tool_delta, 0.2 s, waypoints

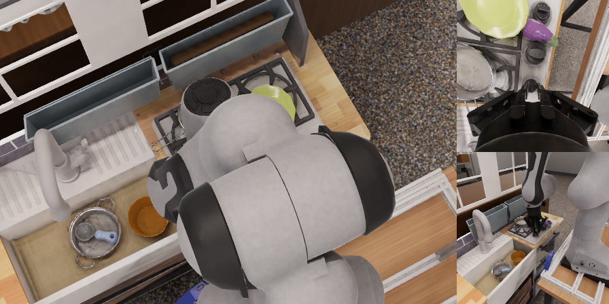R -13 1398 369, 6 99 -11, 57 -13 -81, 21. Camera 1433, 0 96 29, 100 0 0

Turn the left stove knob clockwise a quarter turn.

R499499500500500501499
